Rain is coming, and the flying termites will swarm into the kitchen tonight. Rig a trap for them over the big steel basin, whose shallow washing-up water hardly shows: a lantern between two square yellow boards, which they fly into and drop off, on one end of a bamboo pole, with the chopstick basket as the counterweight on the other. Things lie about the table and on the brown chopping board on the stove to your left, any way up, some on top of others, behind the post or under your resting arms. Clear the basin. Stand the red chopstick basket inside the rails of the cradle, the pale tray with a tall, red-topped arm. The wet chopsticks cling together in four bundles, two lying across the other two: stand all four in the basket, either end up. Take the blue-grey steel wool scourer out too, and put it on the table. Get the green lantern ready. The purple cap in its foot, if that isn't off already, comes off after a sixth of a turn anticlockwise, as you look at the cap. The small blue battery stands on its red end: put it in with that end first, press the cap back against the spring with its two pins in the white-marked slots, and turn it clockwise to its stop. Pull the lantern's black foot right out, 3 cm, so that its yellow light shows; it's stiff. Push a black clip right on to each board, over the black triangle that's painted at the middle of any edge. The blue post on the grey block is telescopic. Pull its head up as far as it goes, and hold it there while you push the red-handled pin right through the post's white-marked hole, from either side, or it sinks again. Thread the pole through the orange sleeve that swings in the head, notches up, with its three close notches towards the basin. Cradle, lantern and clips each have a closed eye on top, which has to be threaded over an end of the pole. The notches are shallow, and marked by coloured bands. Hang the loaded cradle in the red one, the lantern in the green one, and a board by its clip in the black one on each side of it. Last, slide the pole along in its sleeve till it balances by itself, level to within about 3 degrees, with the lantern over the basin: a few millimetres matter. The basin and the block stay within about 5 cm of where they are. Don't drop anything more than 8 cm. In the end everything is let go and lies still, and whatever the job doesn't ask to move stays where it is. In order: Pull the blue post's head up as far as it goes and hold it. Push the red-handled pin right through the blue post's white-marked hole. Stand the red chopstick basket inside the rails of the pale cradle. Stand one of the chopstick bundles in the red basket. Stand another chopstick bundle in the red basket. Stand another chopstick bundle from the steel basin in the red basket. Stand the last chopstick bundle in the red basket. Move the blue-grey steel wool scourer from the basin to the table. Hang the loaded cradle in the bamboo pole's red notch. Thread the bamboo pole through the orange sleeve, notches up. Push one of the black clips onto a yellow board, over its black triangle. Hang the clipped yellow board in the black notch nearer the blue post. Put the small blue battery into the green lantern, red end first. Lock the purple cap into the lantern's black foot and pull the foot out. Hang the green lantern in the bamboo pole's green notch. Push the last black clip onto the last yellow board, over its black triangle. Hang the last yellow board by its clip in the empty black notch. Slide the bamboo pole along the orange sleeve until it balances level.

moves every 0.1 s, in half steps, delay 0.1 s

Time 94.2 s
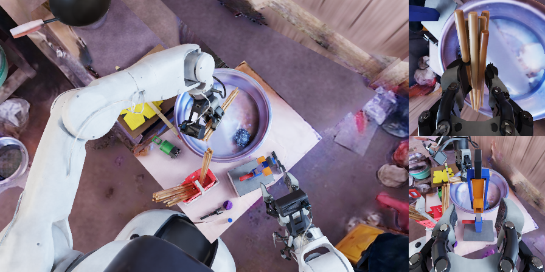C577 R545710273461526589592500540062e555729148 L508748319525588459416541536022e438658300

L475390512470474496490
L475404501470474496490e447480508
L474414492470476496490
L475428473470476496490
L477436465470476496490
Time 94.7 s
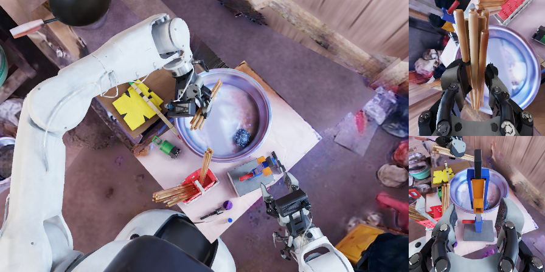C577 R545710273461526589592500540062e555729148 L500723318539572442412547500022e423652301

L476446454468478497490
L479452447468478497490
L480462440470478496490
L478466434469478495490
L487478457482488497490
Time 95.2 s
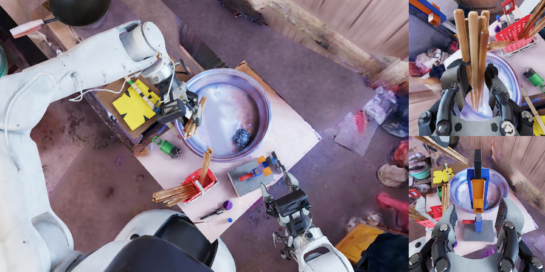C577 R545710273461526589592500540062e555729148 L495713307552555435416545471022e406649300

L490484458480488498490
L490480446473480497490
L486484439468476497490
L489486441467478496490
L495490447467478496490
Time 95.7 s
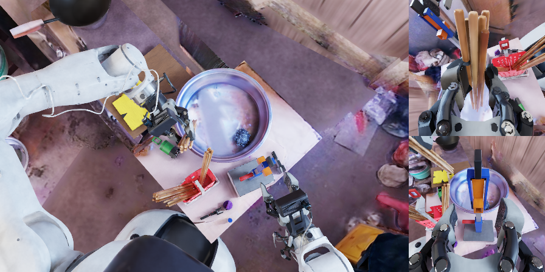C577 R545710273461526589592500540062e555729148 L492708293566536435425536444022e390653295

L496496454467478496490
L499500459468478497490
L503504466468476497490
L509506472467476496490
L511510475466478497490
